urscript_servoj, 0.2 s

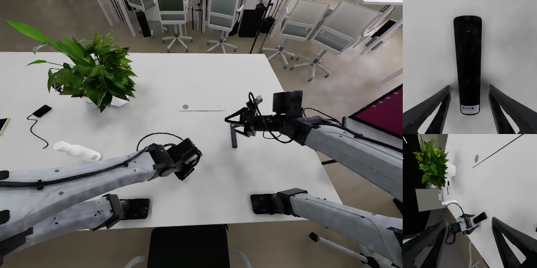R joints 9 78 45 -16 -51 39, 297 -129 169, 28 84 -47, 1 -49 -87, 79. L joints -56 91 45 -32 -1 -6, 166 75 18, 13 -15 -98, -76 -65 0, 66. Camera 61 8 564, 44 -3 -90, -3 -100 2
servoj([0.1620, 1.3607, 0.7932, -0.2802, -0.8971, 0.6828]) # right
rq_move(50) # right
servoj([-0.9754, 1.5949, 0.7876, -0.5632, -0.0239, -0.1031]) # left
rq_move(84) # left

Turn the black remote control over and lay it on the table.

rq_move(52) # right
servoj([-0.9754, 1.5949, 0.7864, -0.5620, -0.0239, -0.1031]) # left
rq_move(189) # left
